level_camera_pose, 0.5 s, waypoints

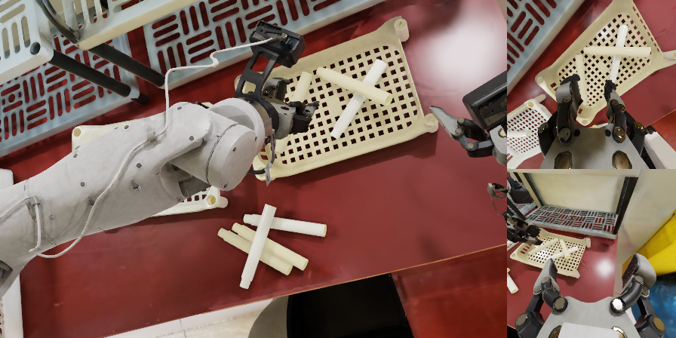R 42 655 204, -45 28 85, 88 -2 48, 120. L -209 750 222, 21 88 43, 89 1 -45, 41. Camera 857, -35 93 15, 94 35 0
R510664301455528585588498548120 L448687305521588543589501455041

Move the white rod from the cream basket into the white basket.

L460688304524588541586501449042
